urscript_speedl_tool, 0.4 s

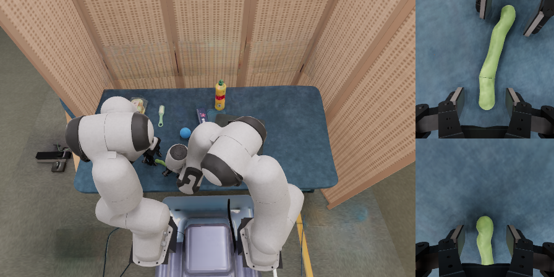R -199 1139 498, -24 95 20, -64 0 -77, 47. L -285 1140 553, 29 95 -9, -31 0 -95, 47. Camera 1163, -1 86 51, 100 1 0

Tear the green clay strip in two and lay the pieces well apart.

speedl(in_tool([0.001, -0.001, 0.000, 0.00, 0.00, 0.00]), a=5) # right
rq_move(115) # right
speedl(in_tool([-0.001, 0.000, 0.000, 0.00, 0.00, 0.00]), a=5) # left
rq_move(115) # left
